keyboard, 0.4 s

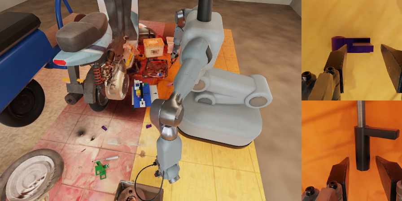R 276 1111 1570, -6 99 12, -91 -10 39, 31. L 64 1083 291, -10 97 22, 89 -1 46, 38. Camera 1126, 0 76 65, 100 0 0

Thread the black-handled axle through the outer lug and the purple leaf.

L> a1 f7 w2
